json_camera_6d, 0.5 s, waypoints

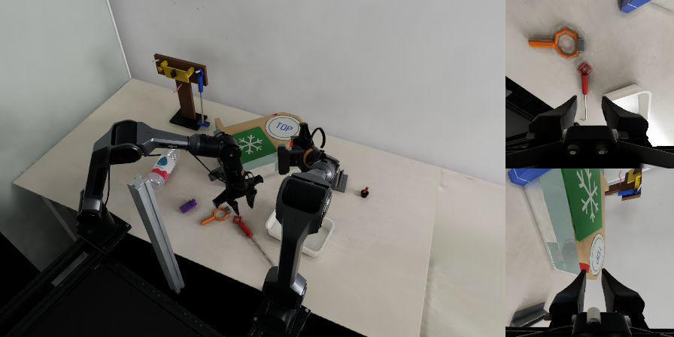R 134 -80 1130, -26 -37 89, -8 -92 -40, 25. L -30 120 1091, 16 78 61, 83 -44 34, 41. Camera 993, 0 -66 -75
{"right": {"position": [0.134, -0.080, 1.130], "rotation": [-0.964, 0.169, -0.207, -0.076, -0.915, -0.396], "gripper": 0.025}, "left": {"position": [-0.030, 0.120, 1.091], "rotation": [-0.538, -0.446, 0.716, 0.827, -0.444, 0.345], "gripper": 0.041}}

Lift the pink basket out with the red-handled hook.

{"right": {"position": [0.144, -0.103, 1.123], "rotation": [-0.929, 0.281, -0.238, -0.144, -0.872, -0.468], "gripper": 0.023}, "left": {"position": [-0.027, 0.121, 1.087], "rotation": [-0.540, -0.437, 0.720, 0.825, -0.445, 0.348], "gripper": 0.043}}
